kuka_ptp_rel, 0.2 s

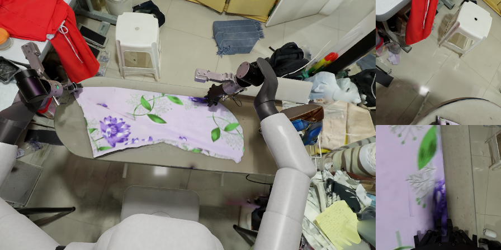R joints 80 23 -87 -42 23 16 73, 573 -126 16, 2 41 -91, 100 -3 0, 9. L joints -43 59 38 -81 -134 42 63, 529 418 15, 43 -1 -90, 50 -83 25, 11. Camera 150 20 863, 33 -8 -94, 9 -99 12

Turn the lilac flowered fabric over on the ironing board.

R: PTP_REL {A1 0.30, A2 1.39, A3 0.25, A4 -2.58, A5 -0.07, A6 0.92, A7 -0.89}
R: GRIP(0.0)
L: PTP_REL {A1 0.37, A2 0.85, A3 -0.32, A4 -1.38, A5 0.30, A6 -0.78, A7 -0.52}
L: GRIP(0.0)
